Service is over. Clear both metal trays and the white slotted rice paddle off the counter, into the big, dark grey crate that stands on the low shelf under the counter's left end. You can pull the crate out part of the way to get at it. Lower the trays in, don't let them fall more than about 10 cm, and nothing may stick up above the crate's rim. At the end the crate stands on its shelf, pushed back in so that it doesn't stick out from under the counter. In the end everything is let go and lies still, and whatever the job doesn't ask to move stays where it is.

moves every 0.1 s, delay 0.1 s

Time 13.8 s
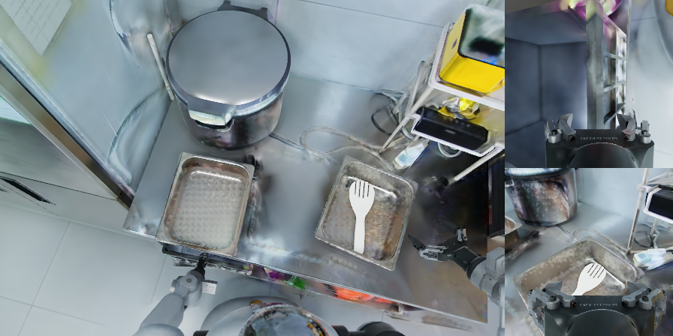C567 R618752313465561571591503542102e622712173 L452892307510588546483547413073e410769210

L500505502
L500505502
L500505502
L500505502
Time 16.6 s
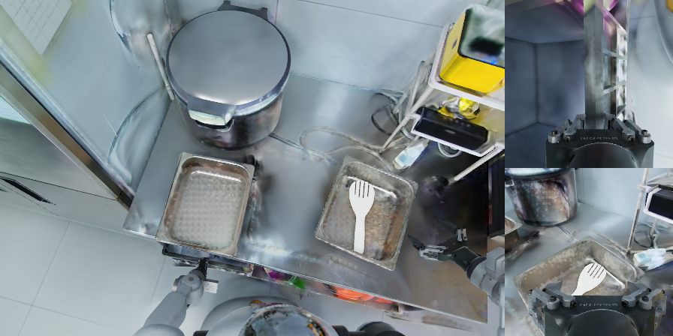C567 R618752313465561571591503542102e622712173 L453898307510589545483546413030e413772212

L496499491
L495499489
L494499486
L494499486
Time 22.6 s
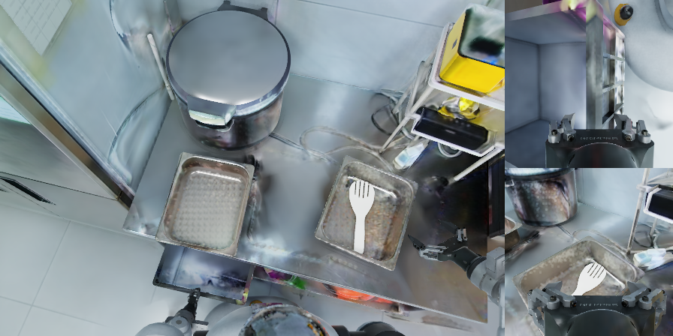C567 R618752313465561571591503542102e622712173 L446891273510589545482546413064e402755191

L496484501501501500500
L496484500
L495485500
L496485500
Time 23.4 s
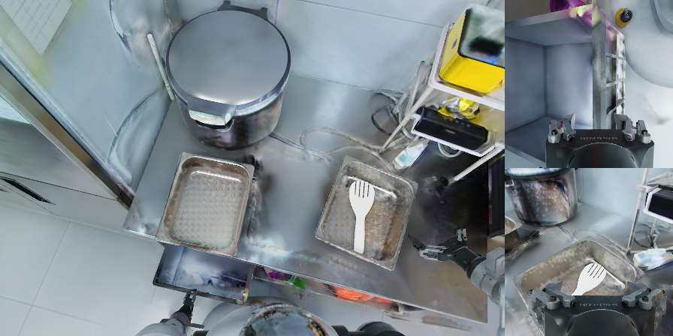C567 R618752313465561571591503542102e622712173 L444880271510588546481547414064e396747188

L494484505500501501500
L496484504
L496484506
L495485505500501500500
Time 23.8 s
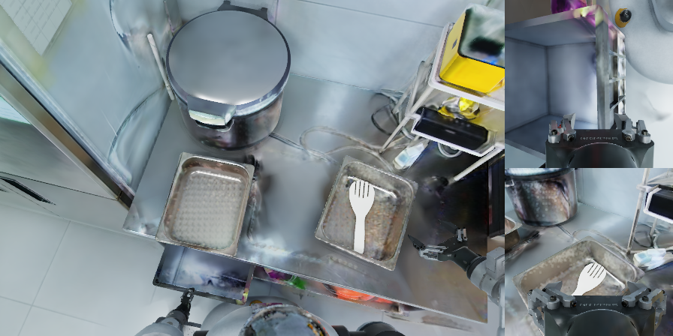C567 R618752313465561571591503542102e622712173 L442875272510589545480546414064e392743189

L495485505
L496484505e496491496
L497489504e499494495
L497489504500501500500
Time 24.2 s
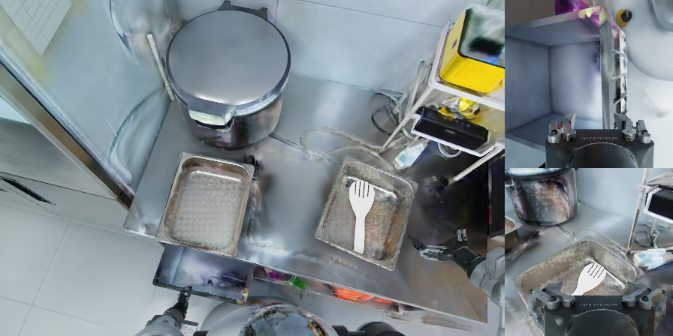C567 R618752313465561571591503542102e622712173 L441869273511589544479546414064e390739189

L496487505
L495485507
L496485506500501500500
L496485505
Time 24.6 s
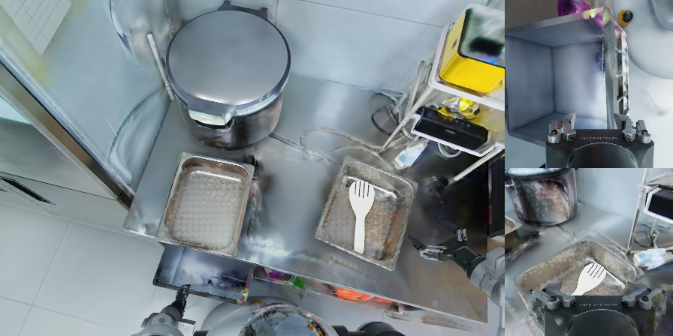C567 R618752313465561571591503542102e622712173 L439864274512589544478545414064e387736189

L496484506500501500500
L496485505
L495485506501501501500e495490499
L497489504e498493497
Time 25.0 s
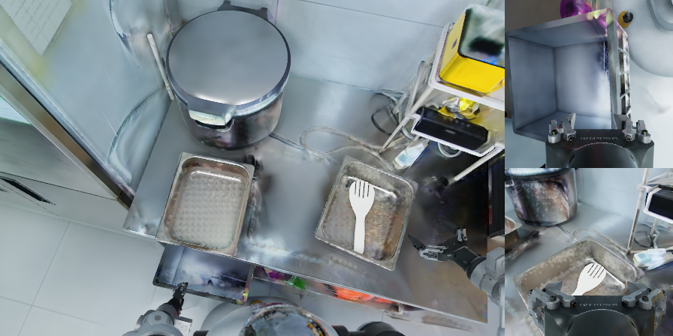C567 R618752313465561571591503542102e622712173 L438859275512589543476545414064e384732190

L497489504500501500500
L496486505
L495484507500502500500
L496485505
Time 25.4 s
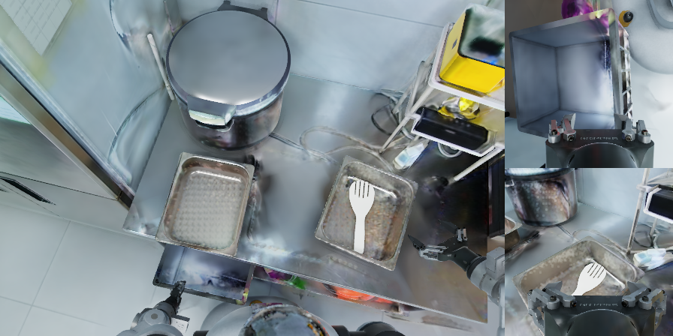C567 R618752313465561571591503542102e622712173 L437854276512590542475544414064e382728191

L496485506e495490501
L497485505
L497485506500501500500
L496485505
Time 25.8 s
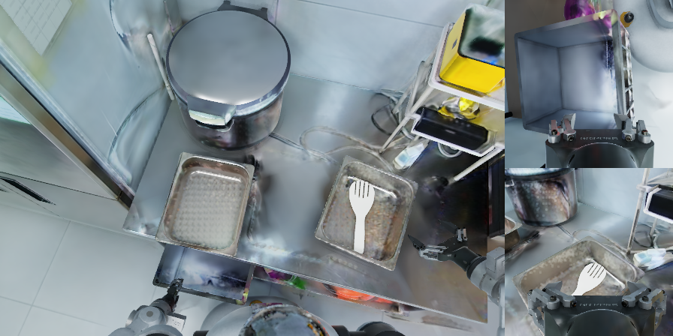C567 R618752313465561571591503542102e622712173 L435848278513590542474544414064e380724191

L497489505501501500500
L498489504500502500500
L497486505
L497484507
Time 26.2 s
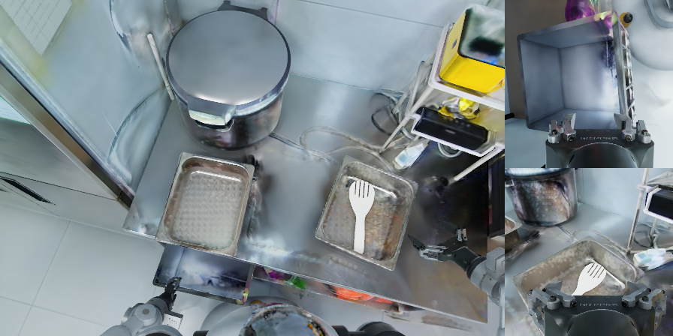C567 R618752313465561571591503542102e622712173 L434844279514590541472544414064e377719193

L498485505500501501500
L497485505
L497484506501502500500
L496485505
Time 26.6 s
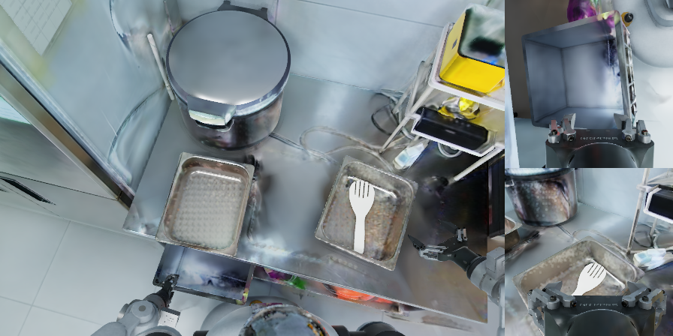C567 R618752313465561571591503542102e622712173 L433838280514590541471543415064e375714195

L497485506
L499489505500501500500
L499489505
L498487505500502501500
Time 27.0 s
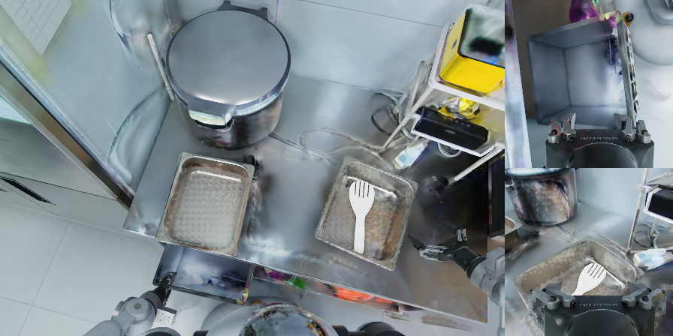C567 R618752313465561571591503542102e622712173 L431833281514590541469543415064e374709195

L498485506
L499484506
L498485506500502500500
L498485506
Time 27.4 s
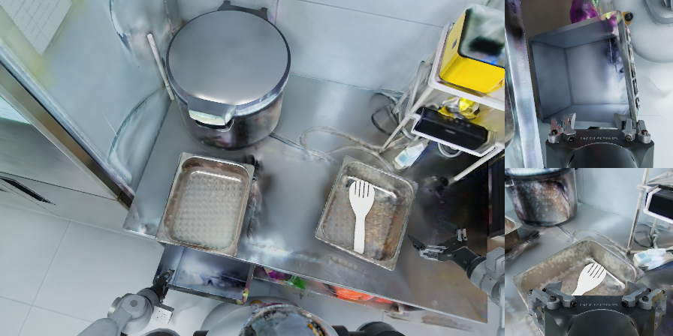C567 R618752313465561571591503542102e622712173 L430828283514591540467542416064e374706194

L497485506
L499485505500501500500
L499489504
L499489505500501500500
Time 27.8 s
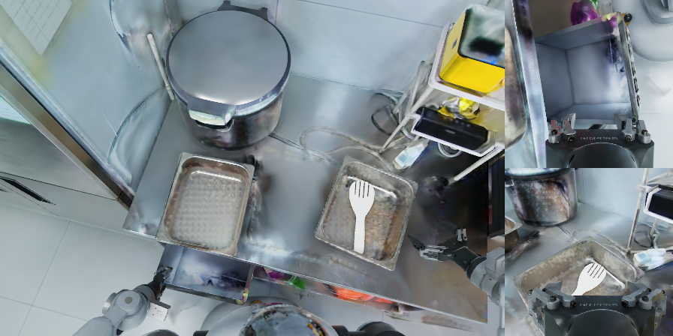C567 R618752313465561571591503542102e622712173 L429822284515591539465542416064e375704192

L499487505500501500500
L499484507501502501500
L499485506
L499485506500502500500
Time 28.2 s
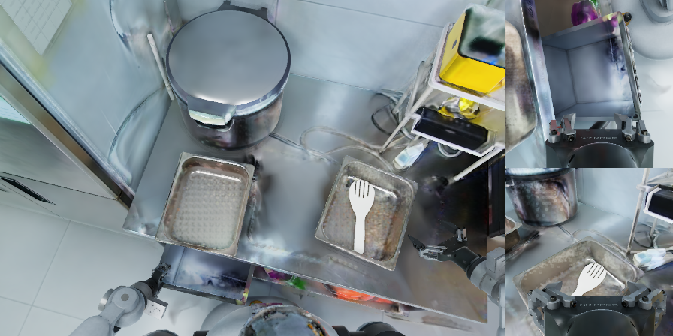C567 R618752313465561571591503542102e622712173 L428818286515591539463541417064e376703190

L499485506
L498485507501501501500
L499485507501502501500
L500489505
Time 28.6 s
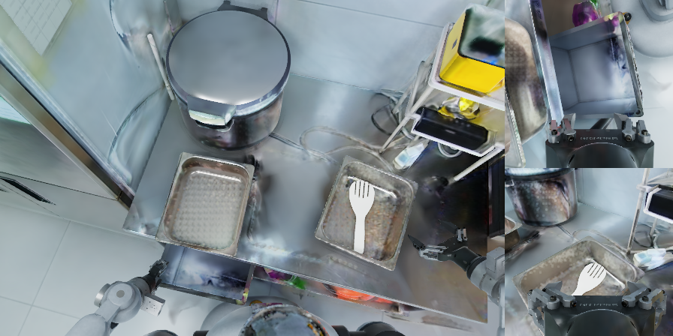C567 R618752313465561571591503542102e622712173 L428812288515591538461541418064e377703188

L499489505e503505494
L500487505500502500500e503505495
L500484509
L500485509501502501500
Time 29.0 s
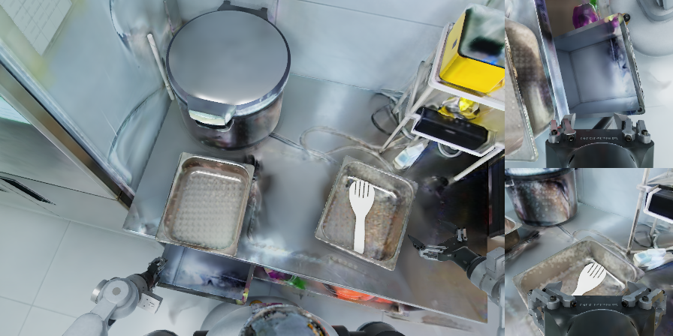C567 R618752313465561571591503542102e622712173 L427807289516591537459540418064e378703186

L500485508500502501500
L501485508500503501500
L500484509501503501500
L501485508
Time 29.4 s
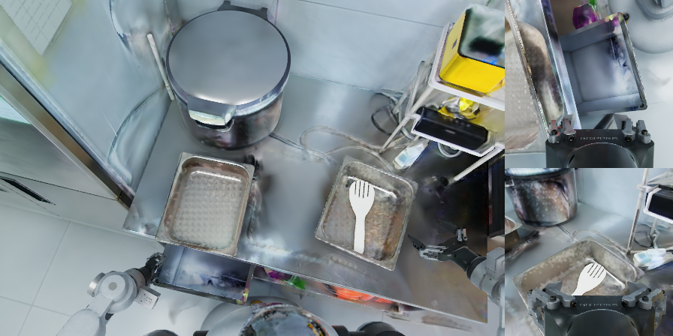C567 R618752313465561571591503542102e622712173 L427802291516592536456539419064e378704187

L501489507501501501500
L502489507501502501500
L503487508501503501500
L503486510501504502500
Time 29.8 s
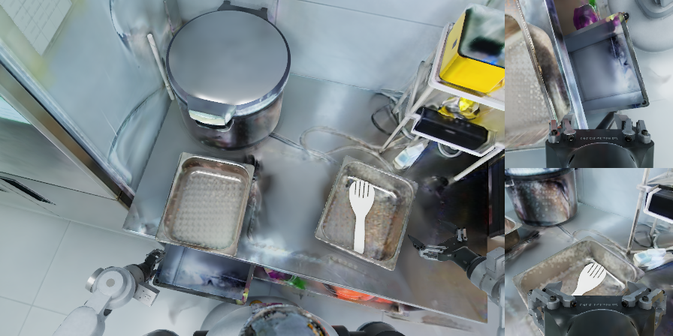C567 R618752313465561571591503542102e622712173 L427798294515592536453539421064e377705188

L504486510501504502500
L504485510501503501500
L504486509501503501500
L503486510501503502500
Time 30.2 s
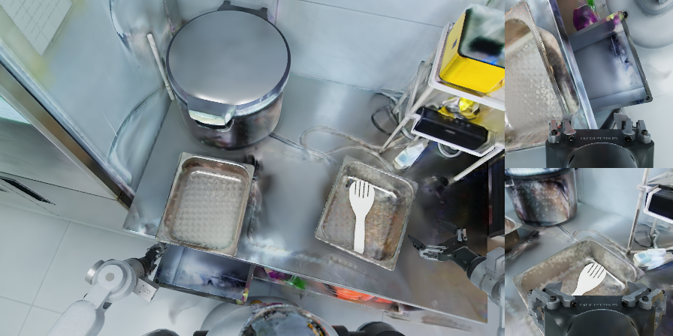C567 R618752313465561571591503542102e622712173 L428793297515592536449538423064e375705191

L504486510501503502500
L503489508
L503491508501503501500
L504490510501505502500
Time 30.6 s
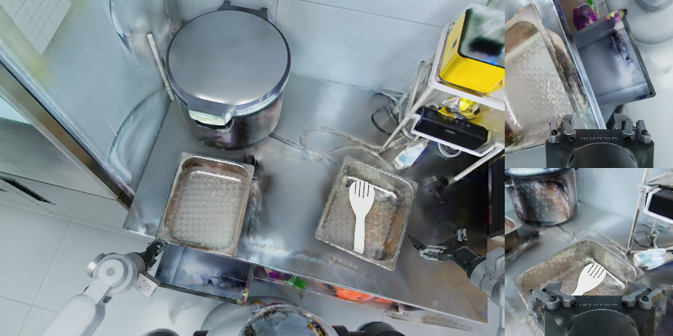C567 R618752313465561571591503542102e622712173 L429788299514592535445537425064e373706196

L505489512501505502500
L505489512501505502500
L504489512501505502500
L504489512501505502500
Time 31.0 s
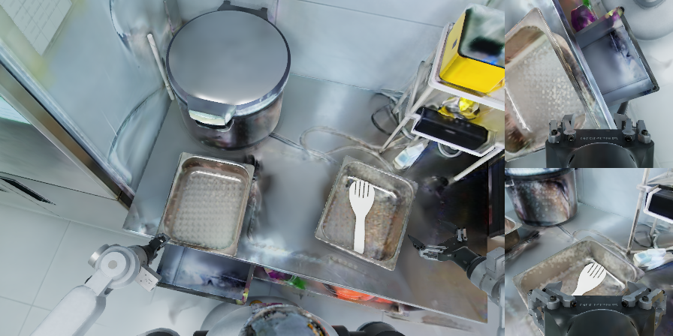C567 R618752313465561571591503542102e622712173 L431784303514593535439536429064e371705202

L504489512501504503500
L503493509501503502500
L502494510501504502500
L502493513501506502500
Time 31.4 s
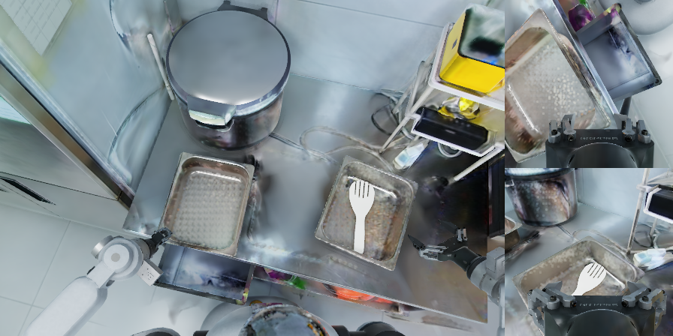C567 R618752313465561571591503542102e622712173 L432781307513593534434534433064e368704209

L502492515501508503500
L502493515501508503500
L502493513501506502500
L501494514501507502500
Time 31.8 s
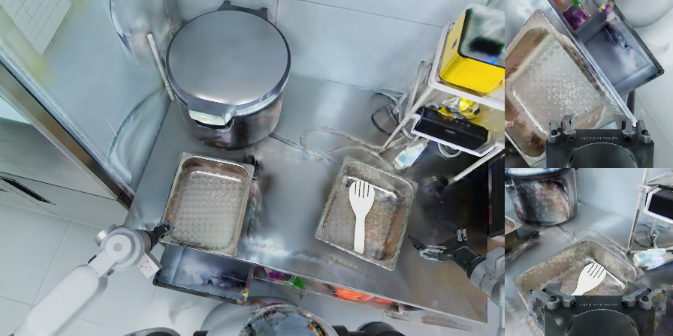C567 R618752313465561571591503542102e622712173 L433779312513593534426532441064e367702216

L500496516502509503500
L499496517502509503500
L499497515501509503500
L498498517502509503500
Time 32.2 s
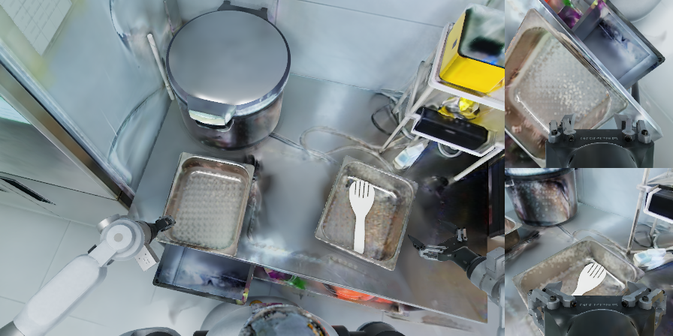C567 R618752313465561571591503542102e622712173 L433778317513594533417529451064e366700222

L498499517502510503500
L497500516501510503500
L497500514501508502500
L497501513501508502500
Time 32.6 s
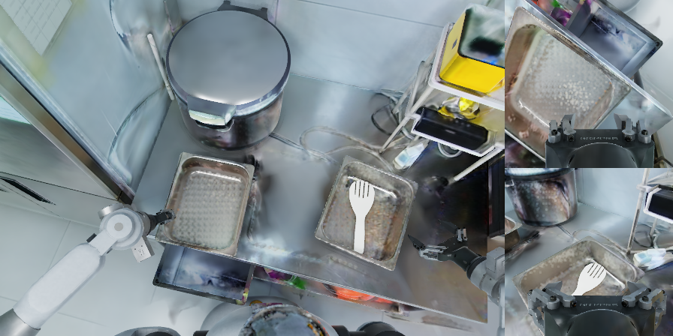C567 R618752313465561571591503542102e622712173 L432778323514594532410526465064e365698227

L497502514501510503500
L497503515501510503500
L497503512501508502500
L497503511501508502500
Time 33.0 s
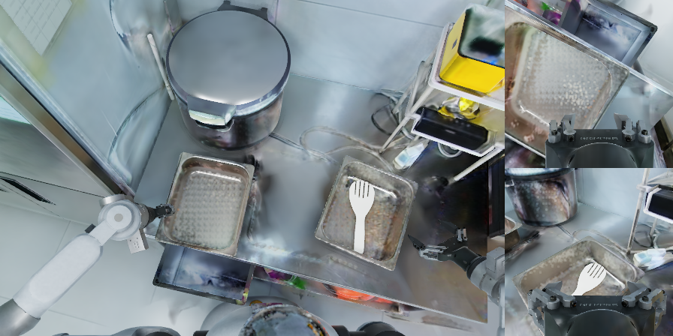C567 R618752313465561571591503542102e622712173 L430779328515594532405523478064e365697232

L497503513501510503500
L497503513501510503500
L496503512500508502500
L497503510500507502500
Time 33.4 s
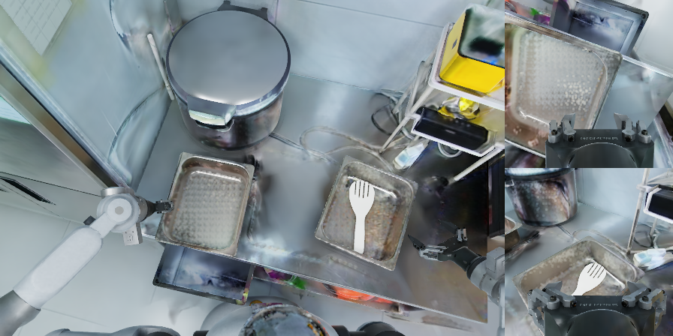C567 R618752313465561571591503542102e622712173 L429780333516594531402519492064e365696235

L497502511501507502500
L499502509500506502500
L498502508500505502500
L499502507501506501500
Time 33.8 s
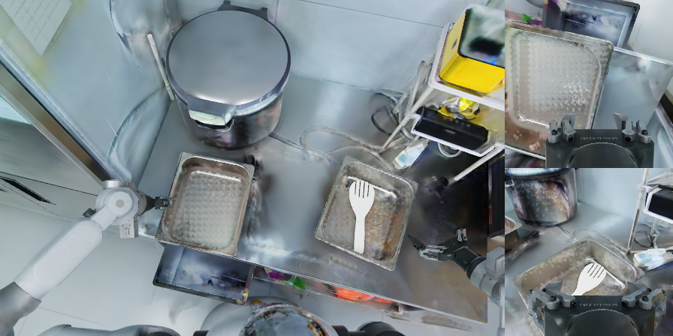C567 R618752313465561571591503542102e622712173 L428781336515594530401516501064e366694239

L498502506500505501500
L499500506500503501500
L498499506501503501500
L499501505500504501500
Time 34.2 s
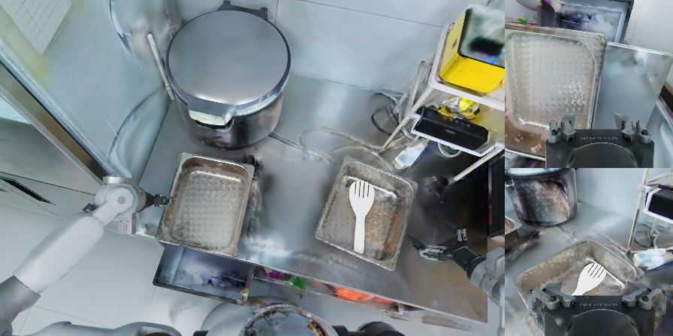C567 R618752313465561571591503542102e622712173 L427782339516594529401514508064e366691242

L499501505500504501500
L497500506501503501500
L498500505500503501500
L499500506500504501500
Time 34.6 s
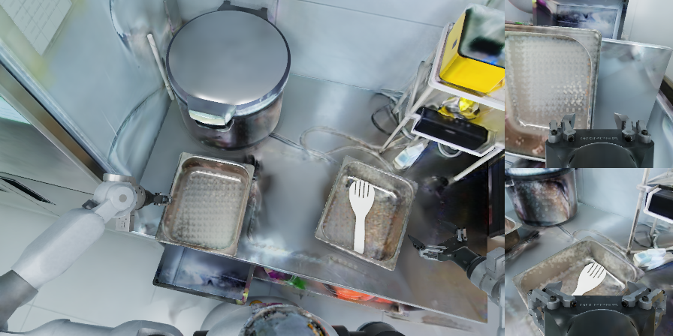C567 R618752313465561571591503542102e622712173 L426782340517594529402513513064e367686244

L498500506501504502500
L498501505501503502500
L499500505500503501500
L499500505500504501500e506482509
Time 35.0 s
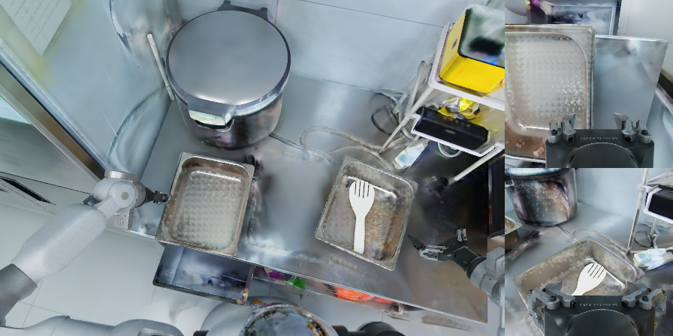C567 R618752313465561571591503542102e622712173 L426783342516595528402511518064e368682247

L498500506501503501500
L498499503
L499499501e502494502
Le502494502
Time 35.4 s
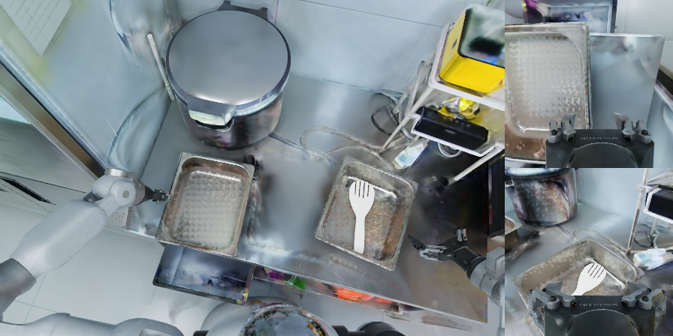C567 R618752313465561571591503542102e622712173 L425783343516595528403510521064e369678249

hold
L501499501
hold
hold
